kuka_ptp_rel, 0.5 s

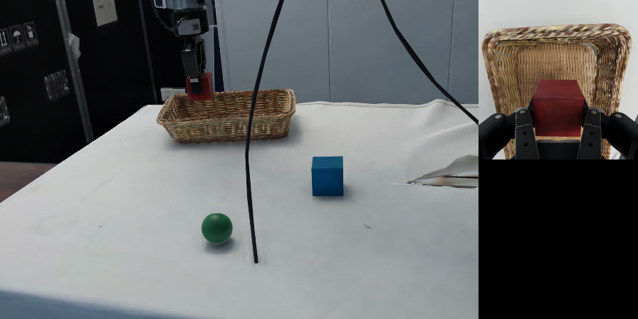R joints -15 47 -9 -77 7 123 -38, 686 -275 106, -1 -1 -100, 19 -98 1, 50. Camera 244 770 388, 31 -87 -38, -95 -29 -9

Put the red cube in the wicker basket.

PTP_REL {A1 -0.94, A2 6.40, A3 0.58, A4 2.05, A5 0.60, A6 4.32, A7 -0.65}
GRIP(10.5)
